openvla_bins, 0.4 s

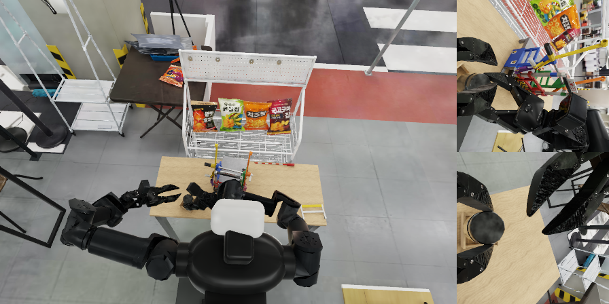R -220 254 1370, -64 9 76, 45 -76 47, 55. L -254 201 1293, 82 -8 57, 40 79 -46, 34. Camera 1408, 3 -52 -85

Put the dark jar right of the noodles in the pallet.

124 127 132 128 128 128 39 128 128 128 128 128 128 92
